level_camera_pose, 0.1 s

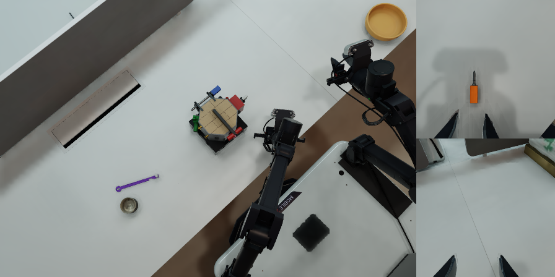R 383 931 453, -33 49 81, 93 3 36, 39. L 227 1162 279, 6 87 49, 99 0 -13, 23. Camera 1200, -2 98 22, 100 2 0
R596733363467549581593503536039 L557790320506587549599500487023

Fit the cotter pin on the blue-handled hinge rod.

R599734365473550582595500531040 L557793321507587549599499487023
